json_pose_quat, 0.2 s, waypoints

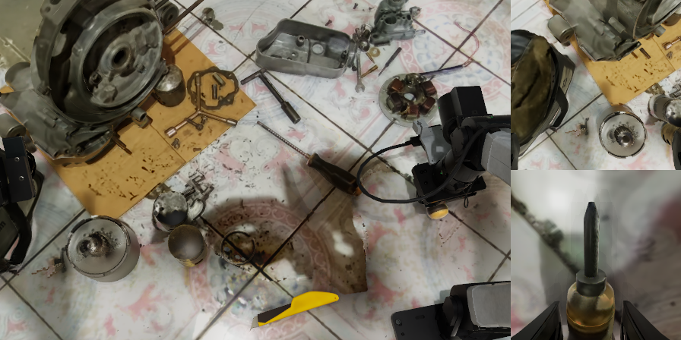R 218 -305 23, -2 0 -100, 6 -100 0, 39. L 273 323 314, 47 0 -88, -1 -100 0, 98. Camera 26 49 862, 33 -6 -94, -18 -98 0
{"right": {"position": [0.218, -0.305, 0.023], "rotation": [0.001, -0.999, -0.032, 0.009], "gripper": 0.039}, "left": {"position": [0.273, 0.323, 0.314], "rotation": [0.000, 0.970, -0.005, 0.244], "gripper": 0.098}}

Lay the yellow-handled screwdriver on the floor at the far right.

{"right": {"rotation": [0.003, -0.999, -0.030, 0.010], "gripper": 0.058}}
